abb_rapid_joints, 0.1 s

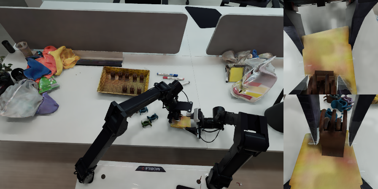R joints -10 102 45 -32 -70 -90, 286 -181 47, 15 92 -36, 99 -17 -3, 60. L joints -49 136 127 -61 26 54, 301 -147 78, -17 -52 -84, -96 28 2, 25. Camera -113 45 896, 56 2 -83, 5 -100 1
T_ROB_R: MoveAbsJ [-9.6,102.4,45.4,-32.2,-69.9,-89.8], vmax, fine, tool0;
T_ROB_R: g_MoveTo 60.2;
T_ROB_L: MoveAbsJ [-48.7,136.3,126.8,-61.4,25.8,54.1], vmax, fine, tool0;
T_ROB_L: g_MoveTo 25.3;

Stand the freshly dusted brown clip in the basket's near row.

T_ROB_R: MoveAbsJ [-9.7,102.2,45.4,-32.3,-71.3,-90.1], vmax, fine, tool0;
T_ROB_R: g_MoveTo 21.0;
T_ROB_L: MoveAbsJ [-49.5,131.3,117.7,-57.8,24.0,53.3], vmax, fine, tool0;
T_ROB_L: g_MoveTo 17.9;
